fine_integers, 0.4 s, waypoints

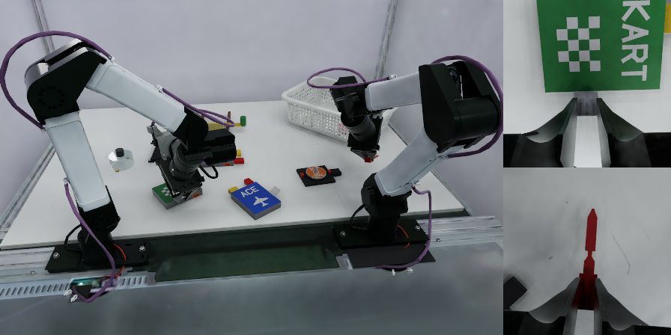R 228 -362 78, 47 -56 -68, -61 -77 21, 16. L 157 148 36, 54 31 -78, 52 -86 2, 22. Camera -575 52 607, 82 -9 -56, -11 -99 0
22784,-36153,7773,24266,-7236,9261,1570,15672,14755,3603,-27165,-7623,-9577,2157

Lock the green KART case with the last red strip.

23831,-32668,10421,26497,-2659,8123,0,15767,14847,3334,-27128,-7463,-9675,1150
